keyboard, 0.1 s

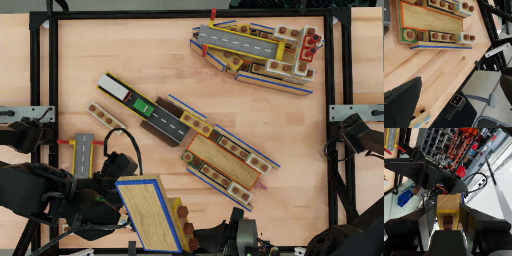R -16 435 -177, -95 18 25, -28 -85 -45, 31. L -91 604 -129, 70 71 -11, 61 -67 -43, 79. Camera 851, 0 100 2, 100 0 0

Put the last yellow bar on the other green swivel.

R> a7 f24 w4 i3 q1 l5 x31 L> a8 f23 s1 i5 q2 j2
